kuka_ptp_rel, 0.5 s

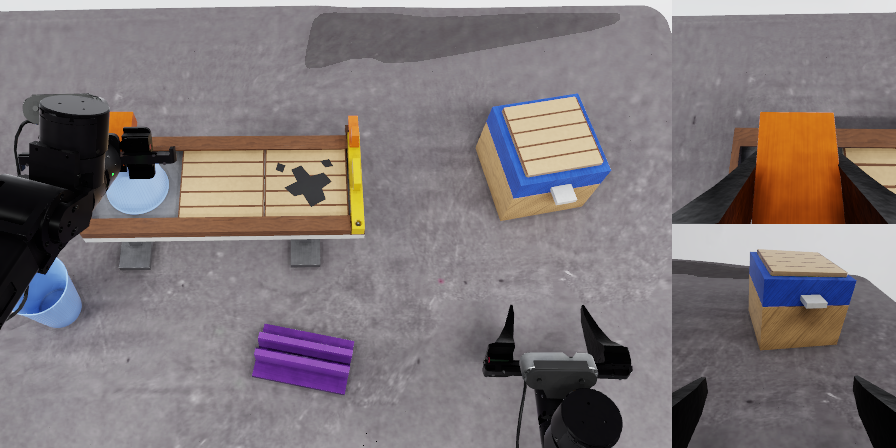R joints 0 1 0 -11 6 -4, 237 -332 112, 97 -13 -21, -11 -99 10, 88. L joints -16 93 81 -29 -13 -10, 451 204 223, 77 -2 -64, -2 -100 0, 42. Camera -13 -14 928, 43 -6 -90, -6 -100 4

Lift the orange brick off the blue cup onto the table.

L: PTP_REL {A1 -0.48, A2 -3.71, A3 1.90, A4 -5.88, A5 1.36, A6 1.15}
L: GRIP(28.5)
